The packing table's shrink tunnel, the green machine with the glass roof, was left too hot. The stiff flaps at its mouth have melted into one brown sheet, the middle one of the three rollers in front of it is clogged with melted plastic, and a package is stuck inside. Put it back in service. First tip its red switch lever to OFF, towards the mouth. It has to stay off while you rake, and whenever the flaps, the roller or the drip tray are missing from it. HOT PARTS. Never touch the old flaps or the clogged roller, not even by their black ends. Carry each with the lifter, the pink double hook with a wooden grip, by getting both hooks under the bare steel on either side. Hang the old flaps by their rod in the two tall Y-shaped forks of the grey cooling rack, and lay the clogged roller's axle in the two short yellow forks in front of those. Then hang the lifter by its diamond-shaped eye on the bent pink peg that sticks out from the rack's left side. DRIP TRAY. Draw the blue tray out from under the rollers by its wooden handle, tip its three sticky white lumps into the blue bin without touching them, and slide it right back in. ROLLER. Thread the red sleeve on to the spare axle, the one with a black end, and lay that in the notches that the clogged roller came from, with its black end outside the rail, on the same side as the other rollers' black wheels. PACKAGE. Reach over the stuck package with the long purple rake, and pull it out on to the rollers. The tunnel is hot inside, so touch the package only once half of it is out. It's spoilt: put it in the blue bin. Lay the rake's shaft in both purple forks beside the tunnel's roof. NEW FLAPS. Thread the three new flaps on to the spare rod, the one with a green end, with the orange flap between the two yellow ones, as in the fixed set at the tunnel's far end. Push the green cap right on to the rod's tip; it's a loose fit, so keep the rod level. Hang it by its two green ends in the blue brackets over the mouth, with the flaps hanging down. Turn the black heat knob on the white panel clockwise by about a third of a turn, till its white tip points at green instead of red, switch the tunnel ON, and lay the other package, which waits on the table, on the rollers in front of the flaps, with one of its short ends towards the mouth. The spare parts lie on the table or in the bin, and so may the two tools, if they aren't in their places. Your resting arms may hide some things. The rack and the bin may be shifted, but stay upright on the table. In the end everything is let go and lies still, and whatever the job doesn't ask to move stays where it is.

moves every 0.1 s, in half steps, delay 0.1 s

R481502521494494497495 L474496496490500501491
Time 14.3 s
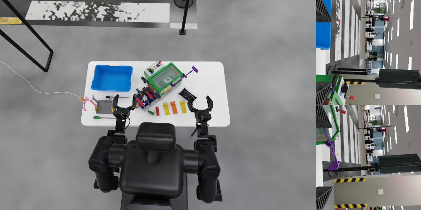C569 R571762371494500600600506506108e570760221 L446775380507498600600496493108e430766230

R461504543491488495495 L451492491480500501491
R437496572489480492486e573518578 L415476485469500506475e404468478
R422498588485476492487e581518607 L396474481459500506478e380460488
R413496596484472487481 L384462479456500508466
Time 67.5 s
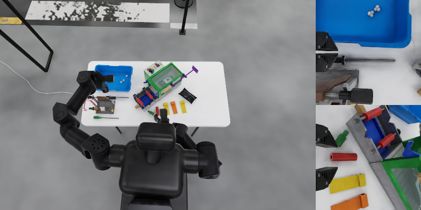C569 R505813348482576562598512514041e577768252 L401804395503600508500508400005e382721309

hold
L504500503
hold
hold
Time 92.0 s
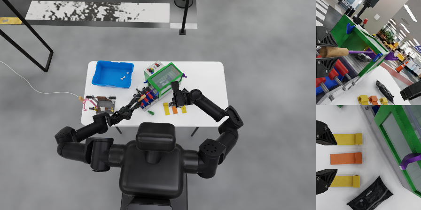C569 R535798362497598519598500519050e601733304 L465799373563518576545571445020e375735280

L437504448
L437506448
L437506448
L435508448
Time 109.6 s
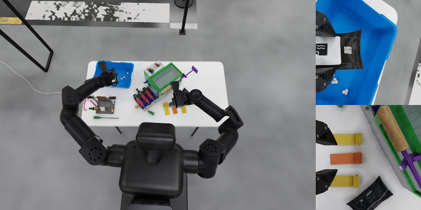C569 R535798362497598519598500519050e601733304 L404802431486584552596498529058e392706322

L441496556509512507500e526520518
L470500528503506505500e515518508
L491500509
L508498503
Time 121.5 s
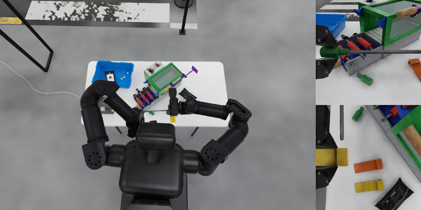C569 R526790343499599515600500505035e606715310 L473790348498564576503576436023e424689338

R478500499e484478524
R482498501
R474500498
R468500497
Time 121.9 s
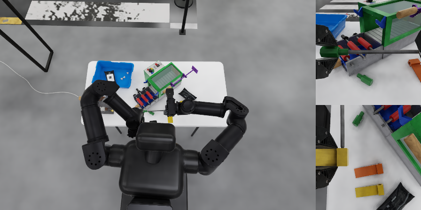C569 R522790343499599515600500505035e602713314 L473790348498564576503577436023e424689338

R454500499e459486534
R442502497e447482543
R436500499
R436500499
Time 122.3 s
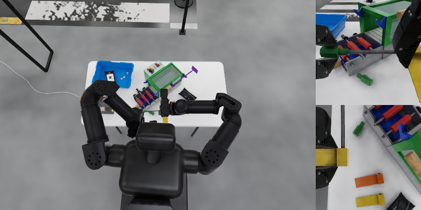C569 R511791342499599515600500505035e594712320 L473790348498564576503577436023e424689338

R444500498
R450502497e449476529
R466502499e462464525
R479498503
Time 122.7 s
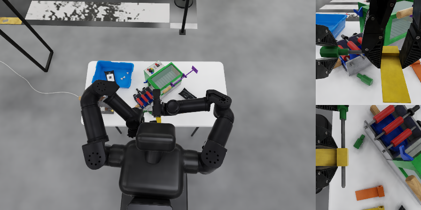C569 R502791342499599515600501504035e585711325 L473790348498564576503576436023e424689338

R492500503500500498518
R496500501500500500518
R500500502500502500516
R500500502500500500508
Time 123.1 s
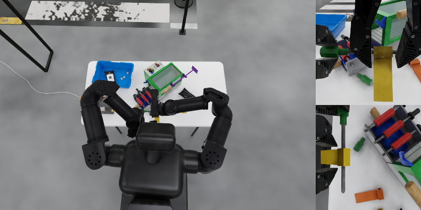C569 R500791342499599515600500505049e583709326 L473790348498564577503577436023e424689338

hold
hold
hold
hold
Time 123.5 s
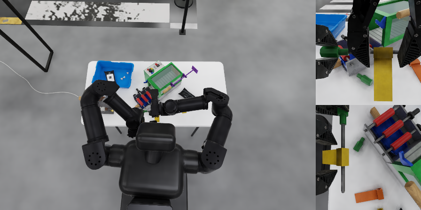C569 R500791342499599515600500505051e583709326 L473790348498564577503577436023e424689338

hold
hold
hold
hold
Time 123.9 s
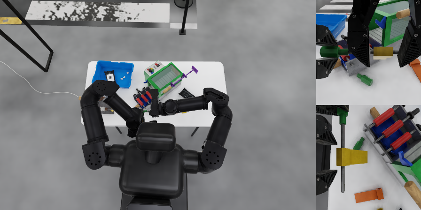C569 R500791342499599515600500505051e583709326 L473790348498564577503577436023e424689338

hold
hold
hold
hold
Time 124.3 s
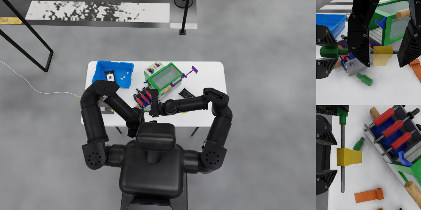C569 R500791342499599515600500505051e583708326 L473790348498564577503577436023e424689338

R506480501
R512460502
R534462505
R552476504e547452485
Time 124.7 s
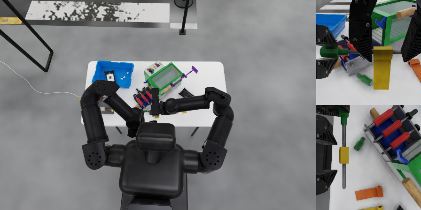C569 R502786342499599515600500505051e586706325 L473790348498564577503577436023e424689338

R585490500e571450468
R611492504
R625502500502498498500
R626508498502496498500
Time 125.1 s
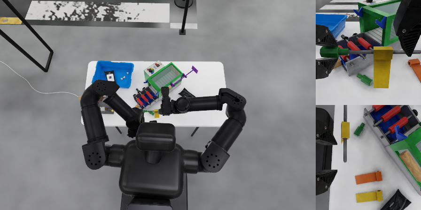C569 R522784343498599516600501506051e601699316 L473790348498564577503577436023e424689338

R615518503500494500500
R603524511500494500500
R572540531500494498500
R542552543502494498500
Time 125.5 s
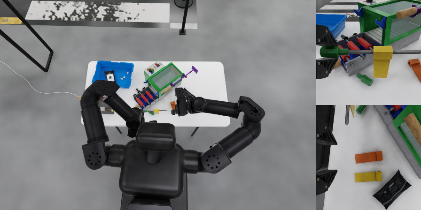C569 R541789345497599516599501512051e613698306 L473790348498564577503577436023e424689338

R507570560502492498500
R484582568500490500500
R471586575498490500500e437544557
R471584575498492498500e431548555
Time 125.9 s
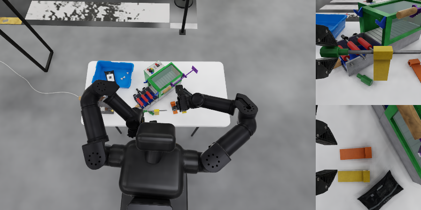C569 R540804359496598517598501519051e607702311 L473790348498564577503577436023e424689338

R471572562500494498500
R475558549500494498500
R488532525
R499512506
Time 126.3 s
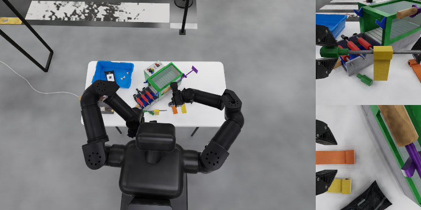C569 R535814369496598517597500522051e598708318 L473790348498564577503577436023e424689338

hold
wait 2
R500520500
R500540502
R500546500
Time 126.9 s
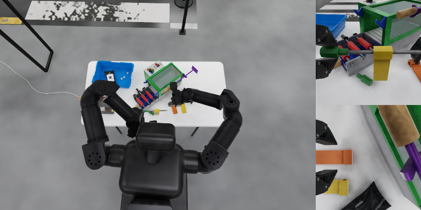C569 R535818370496598517597500523051e596710319 L473790348498564577503577436023e424689338

R500542502
R499534504
R499530504
R500522502
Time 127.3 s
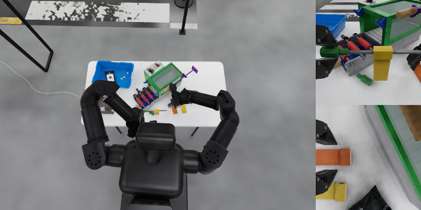C569 R535825371496599517597500523051e593713320 L473790348498564577503577436023e424689338

R498514502
R498508500500500500460
R500502500500500500460
R500502500500500500460
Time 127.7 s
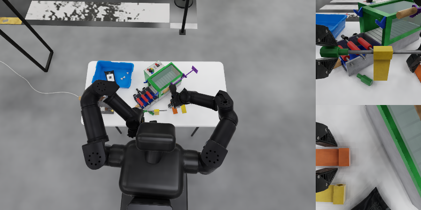C569 R534827371496599517597500523035e592714320 L473790348498564577503577436023e424689338

R500500500502500500466
R500500500502500500466
R500502498500500500466
hold
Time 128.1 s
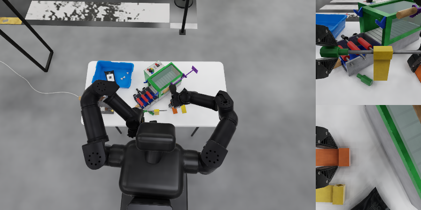C569 R534827371496598517597500523035e593714320 L473790348498564577503577436023e424689338

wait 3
R501476492
R502450486
R505418468500506502490
R507400454500510502490
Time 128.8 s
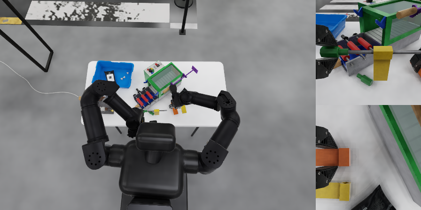C569 R536819366497599516598499521035e597711318 L473790348498564577503577436023e424689338

R507396440500512502490
R503396436502514502490e562482452
R488406431502514502490e546492460
R470416431500514502490
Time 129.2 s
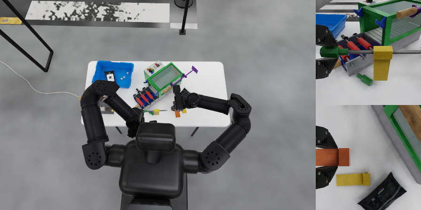C569 R537800353499599516600499510035e607706311 L473790348498564577503577436023e424689338

R460436442500510502490
R460450456502506502490
R477472476
R487488494
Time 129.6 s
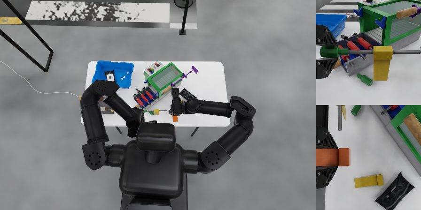C569 R531791343500599515600500505035e609706309 L473790348498564577503577436023e424689338

R497496504
R497496504
R497496504
R497496504
R500496502
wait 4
R487500494
R473502488
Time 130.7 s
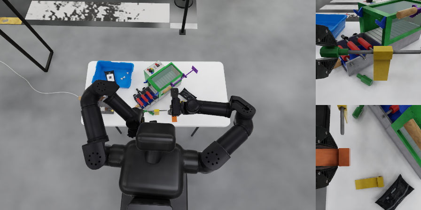C569 R531790344500599516600500504035e608706310 L473790348498564577503577436023e424689338

R468504487
R473504492
R478502497
R482502497e486484516
